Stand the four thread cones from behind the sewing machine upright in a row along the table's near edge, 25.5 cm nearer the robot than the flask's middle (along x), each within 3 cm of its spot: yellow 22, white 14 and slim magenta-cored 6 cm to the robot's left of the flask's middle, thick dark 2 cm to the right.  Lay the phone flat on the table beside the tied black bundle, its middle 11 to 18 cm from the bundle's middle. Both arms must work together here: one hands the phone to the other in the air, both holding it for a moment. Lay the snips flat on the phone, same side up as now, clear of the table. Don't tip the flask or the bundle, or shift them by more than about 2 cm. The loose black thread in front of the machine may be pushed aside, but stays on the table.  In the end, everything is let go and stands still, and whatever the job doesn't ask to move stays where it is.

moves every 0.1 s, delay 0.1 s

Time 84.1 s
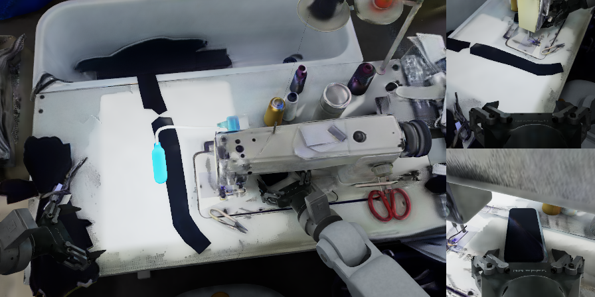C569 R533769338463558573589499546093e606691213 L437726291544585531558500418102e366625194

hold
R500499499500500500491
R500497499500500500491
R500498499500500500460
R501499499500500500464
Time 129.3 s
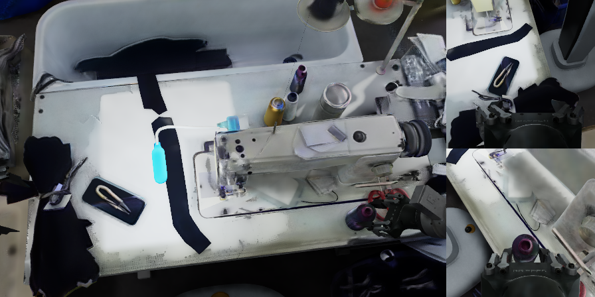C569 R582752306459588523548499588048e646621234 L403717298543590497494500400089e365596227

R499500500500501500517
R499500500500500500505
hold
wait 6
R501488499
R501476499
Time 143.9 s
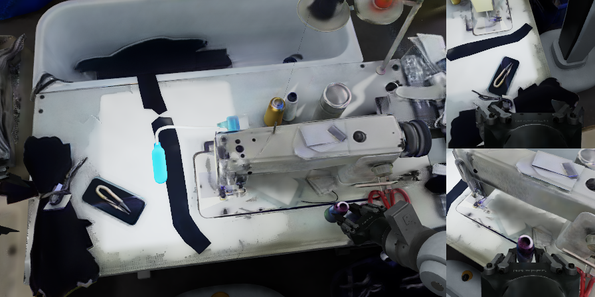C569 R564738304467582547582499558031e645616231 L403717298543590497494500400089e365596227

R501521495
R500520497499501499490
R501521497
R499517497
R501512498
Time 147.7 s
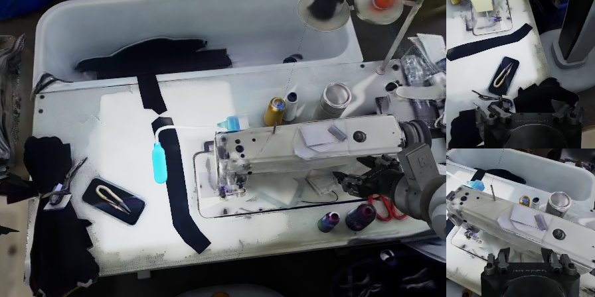C569 R562708323472582550588501548057e645616227 L403717298543590497494500400089e365596227

R494489524501503499500
R492492525500503500500
R492494525500504499500
R491495527500504499500
R489497526499503499500
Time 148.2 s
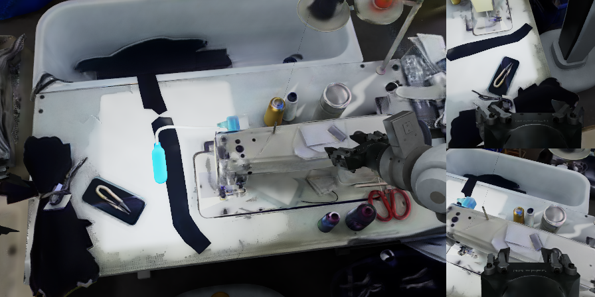C569 R559705333476582551590500543057e645621240 L403717298543590497494500400089e365596227

R490500528499504499500
R488501528499505499500
R488503529499505499500
R487503529499505499500
R488506529498506499500
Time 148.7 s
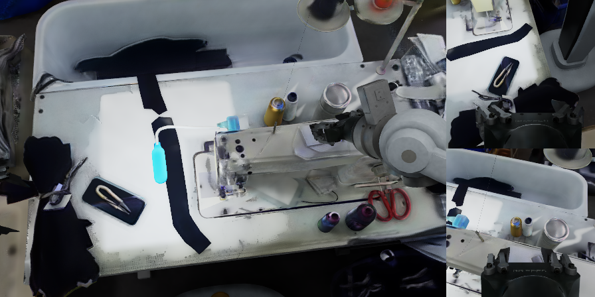C569 R553707346481585550594500535057e641625260 L403717298543590497494500400089e365596227

R487506528498507500500
R487509528497508499500
R487510527496509499500
R486512526496510500500
R488514524496510499500
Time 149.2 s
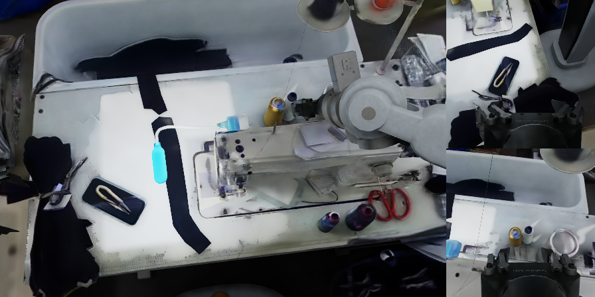C569 R546712358489588546598501522057e632629280 L403717298543590497494500400089e365596227

R488518519494511499500e474500536
R488520517493513500500e473500534
R492522515493514499500
R492525511493515499500
R492527506492515500500
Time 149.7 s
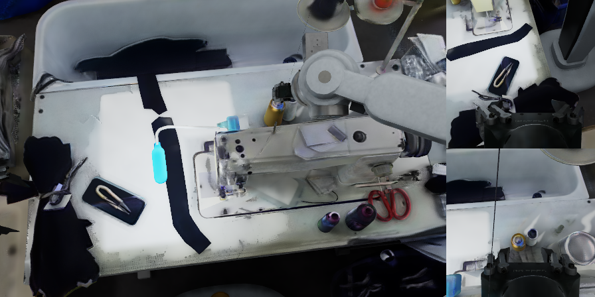C569 R539722366498593537600502500057e619632296 L403717298543590497494500400089e365596227

R493525504493514500500
R497516504495510500500
R497513503496507500500
R498512503496508500500
R497512502496507500500
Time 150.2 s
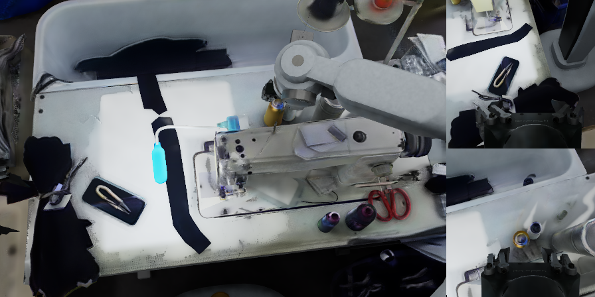C569 R536732367505596526598501479057e610637303 L403717298543590497494500400089e365596227

R498510502497506500500
R499507502498505500500
R499506500498504500500
R499505501498503500500
R499505501498503500500
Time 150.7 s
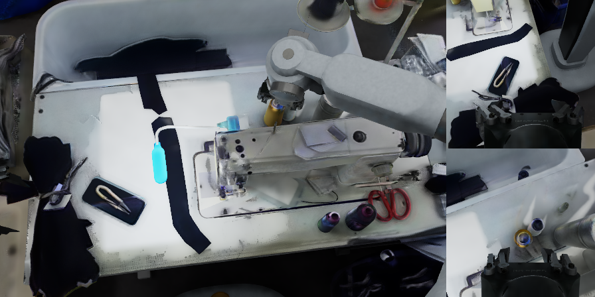C569 R535736368506597522596500472057e605639306 L403717298543590497494500400089e365596227

R499505501498504499500
R499505500498504499500
R499503500
hold
hold
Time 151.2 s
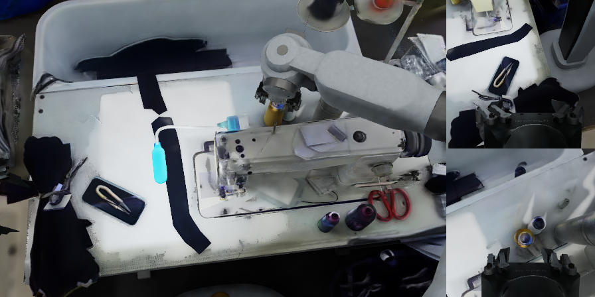C569 R534738368507598519595499468057e603641307 L403717298543590497494500400089e365596227

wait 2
R500502502501503500500
R500504504503506499500
R501515507503506499500
R502526508502505499500
R505530507
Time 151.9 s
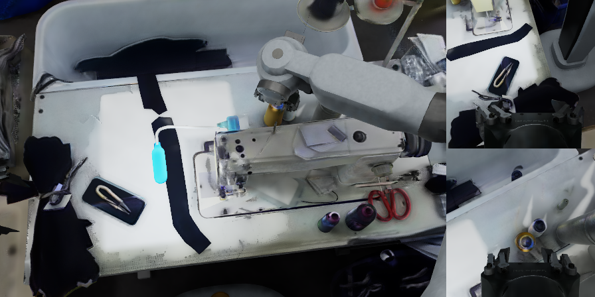C569 R534741370510597522592500461057e601643307 L403717298543590497494500400089e365596227

R504527505
R503520504
R502516503
R501508502500499500462
R500503501500499500462e500506498
